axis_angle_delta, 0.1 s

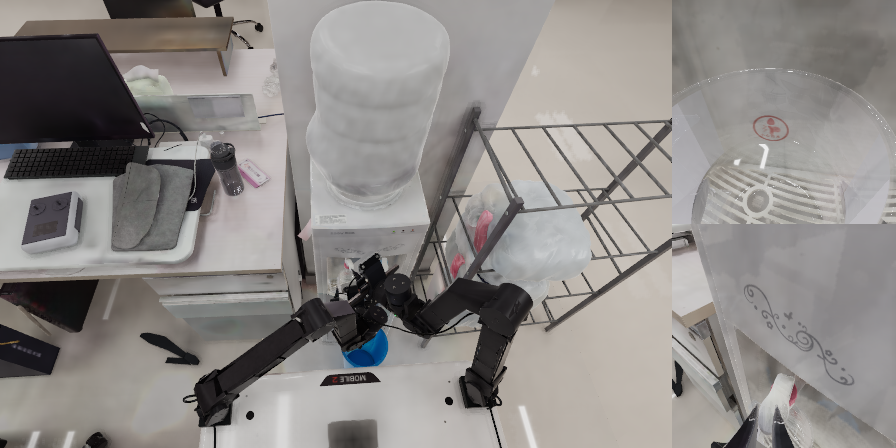R 313 -46 55, 76 54 -36, 58 -82 0, 9. L 348 -34 -129, 95 13 -30, 13 -99 -2, 74. Camera -130 40 947, 56 -4 -83, -6 -100 0

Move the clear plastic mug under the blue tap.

right position: 0.0 -0.7 2.0; rotation: 0.33 -0.74 -0.59 1.6; gripper: 0.8
left position: 0.0 0.0 0.0; rotation: -0.17 -0.95 0.27 0.1; gripper: 6.2
